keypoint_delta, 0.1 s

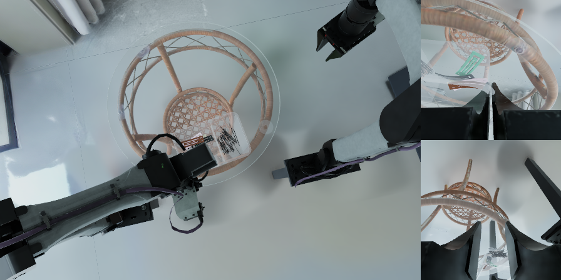R 303 630 353, 14 99 9, 58 -1 -81, 32. L -75 729 69, 12 99 4, -93 13 -34, 2. Camera 784, 0 98 18, 100 0 0

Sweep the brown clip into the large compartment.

R499500501502500498497501505 L499500500467504489531496512
